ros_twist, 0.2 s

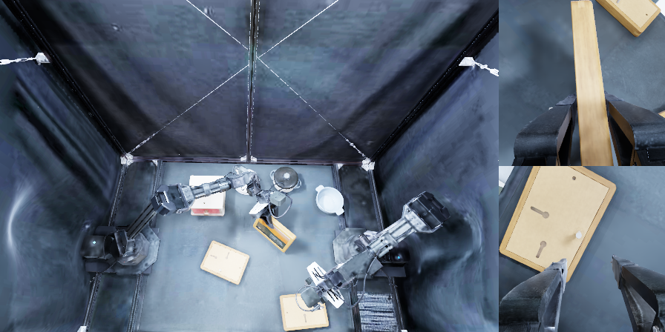R -161 -233 135, -19 30 -94, 82 57 1, 39. L 87 -107 121, -68 -45 -58, -71 62 33, 21. Camera -215 15 1235, 45 -2 -89, 1 -100 2

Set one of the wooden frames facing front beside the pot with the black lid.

right_twist: {linear: {x: 0.000, y: 0.000, z: 0.000}, angular: {x: 0.00, y: 0.00, z: 0.00}}
right_gripper: {position: 0.040}
left_twist: {linear: {x: 0.095, y: -0.076, z: 0.004}, angular: {x: -0.01, y: -0.02, z: 0.72}}
left_gripper: {position: 0.008}
